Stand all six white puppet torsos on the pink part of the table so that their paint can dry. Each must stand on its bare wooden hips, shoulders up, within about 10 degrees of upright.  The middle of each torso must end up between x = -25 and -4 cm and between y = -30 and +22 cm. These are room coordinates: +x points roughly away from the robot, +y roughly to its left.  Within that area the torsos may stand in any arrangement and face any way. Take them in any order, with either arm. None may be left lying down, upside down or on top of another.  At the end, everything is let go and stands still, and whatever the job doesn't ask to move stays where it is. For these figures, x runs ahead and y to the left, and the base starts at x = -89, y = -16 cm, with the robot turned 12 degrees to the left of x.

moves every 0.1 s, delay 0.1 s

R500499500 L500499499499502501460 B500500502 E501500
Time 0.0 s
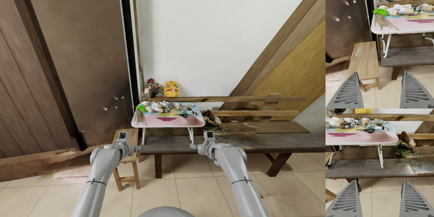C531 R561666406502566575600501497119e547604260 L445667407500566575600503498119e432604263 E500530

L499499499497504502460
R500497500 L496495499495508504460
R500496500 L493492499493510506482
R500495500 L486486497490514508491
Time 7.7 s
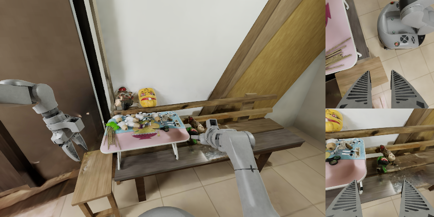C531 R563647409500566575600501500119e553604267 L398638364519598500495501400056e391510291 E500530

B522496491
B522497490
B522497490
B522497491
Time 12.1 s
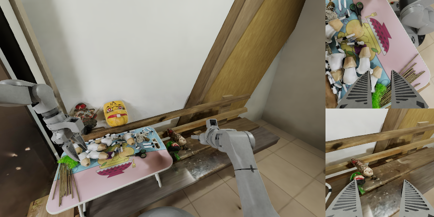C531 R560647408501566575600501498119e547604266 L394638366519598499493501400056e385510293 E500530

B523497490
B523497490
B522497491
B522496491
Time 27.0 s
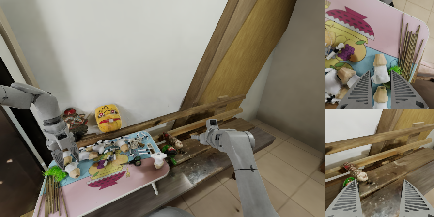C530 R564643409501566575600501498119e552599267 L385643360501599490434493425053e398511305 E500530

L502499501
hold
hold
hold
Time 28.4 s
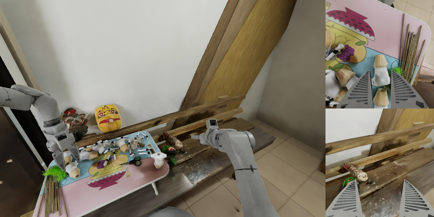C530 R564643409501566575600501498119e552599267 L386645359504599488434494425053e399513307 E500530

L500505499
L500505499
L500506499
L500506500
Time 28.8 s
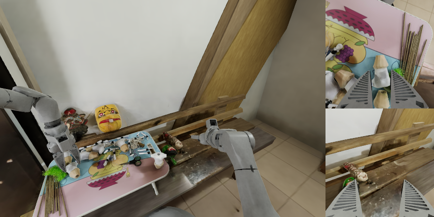C530 R564643409501566575600501498119e552599267 L386647359504599488434494425053e400514307 E500530

L499505500
L499505500
L499506500
L499506500
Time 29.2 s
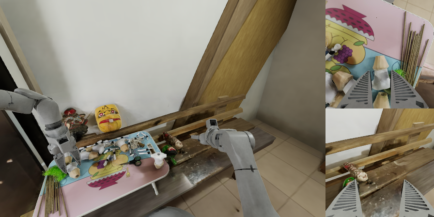C530 R564643409501566575600501498119e552599267 L386649359504599488434494425053e400516308 E500530

L499505500
L500505500
L500506500
L499506500
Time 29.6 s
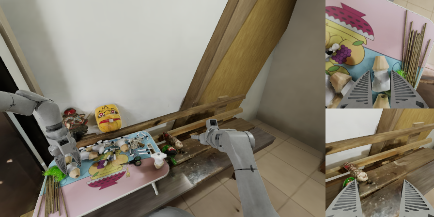C530 R564643409501566575600501498119e552599267 L386651359504599488434494425053e401517308 E500530

L499505500
L499505500
L500505500
L500505500
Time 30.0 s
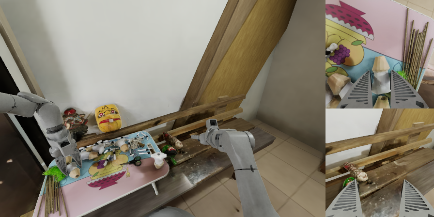C530 R564643409501566575600501498119e552599267 L386653358504599488434494425053e401518309 E500530

L499503501500500500495
L499502501500500500495
L500501500500500500493
L501501500500500500493
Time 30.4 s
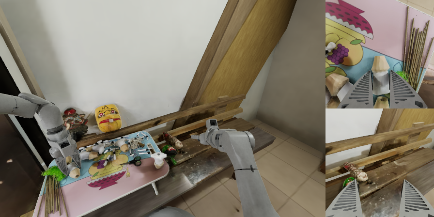C530 R564643409501566575600501498119e552599267 L386654358503599488434493425047e402519309 E500530

L501500500500500500493
L501500500500500500493
L501500500500500500495
L501500500500500500495
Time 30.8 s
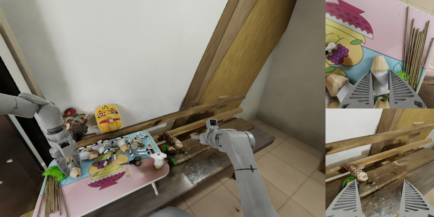C530 R564643409501566575600501498119e552599267 L386654358503599488434493425044e402519309 E500530

L501500500500500500507
hold
hold
L500495500
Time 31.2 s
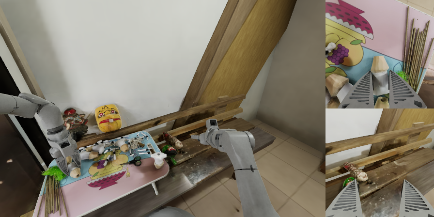C530 R564643409501566575600501498119e552599267 L386654358503599488434493425044e401518309 E500530

L500489500
L500477502
L500468502
L511468506502504504500
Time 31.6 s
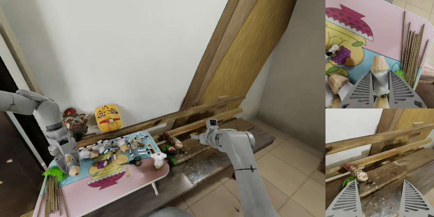C530 R564643409501566575600501498119e552599267 L386648358503599487434493425044e400515307 E500530

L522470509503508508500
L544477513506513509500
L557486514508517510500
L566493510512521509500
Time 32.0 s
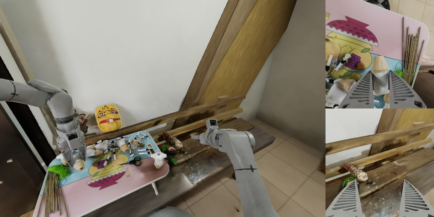C530 R564643409501566575600501498119e552599267 L398640361490599493425488435044e397504302 E500530

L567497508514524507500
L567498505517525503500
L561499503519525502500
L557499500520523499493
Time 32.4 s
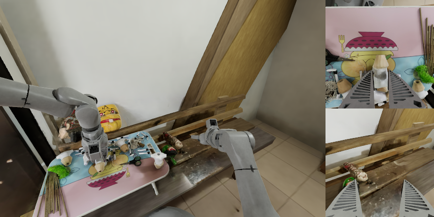C530 R564643409501566575600501498119e552599267 L424639364482596520408491462040e395501298 E500530

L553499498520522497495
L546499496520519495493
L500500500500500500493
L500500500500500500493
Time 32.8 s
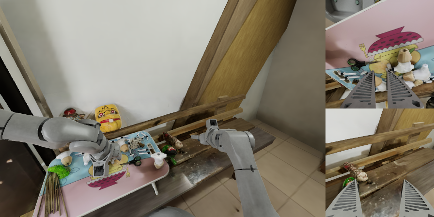C530 R564643409501566575600501499119e552599267 L441639364493589545401499487029e390506293 E500530

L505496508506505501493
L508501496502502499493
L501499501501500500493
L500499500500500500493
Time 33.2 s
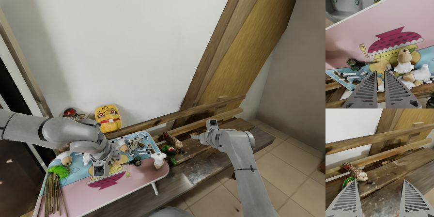C530 R565644405501566575600501498119e552601263 L442640361494588548401499489018e390508289 E500530

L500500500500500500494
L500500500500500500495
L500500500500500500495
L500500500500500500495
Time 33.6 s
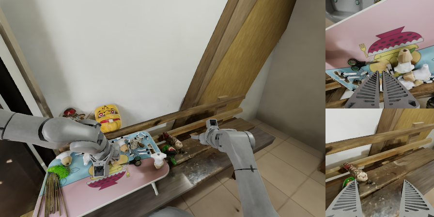C530 R565644405501566575600501498119e552601263 L442640361494588548401499489005e390508289 E500530

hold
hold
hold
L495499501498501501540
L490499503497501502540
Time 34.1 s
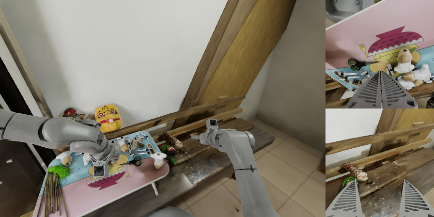C530 R565644405501566575600501498119e552601263 L442641361494588547401499490007e391507290 E500530

L479497509495501504536
L471497510492501505516
L465495512486498506507
L463494512481496507500
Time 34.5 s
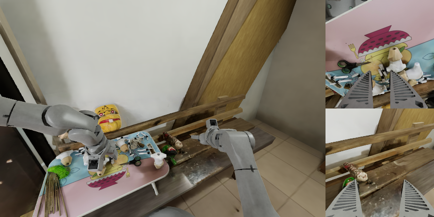C530 R565644405501566575600501498119e552601263 L433641362489592537401493490050e394503292 E500530

L469494510479493505500
L477498504478491503500
L485501501479490500500
L490503498481490499500
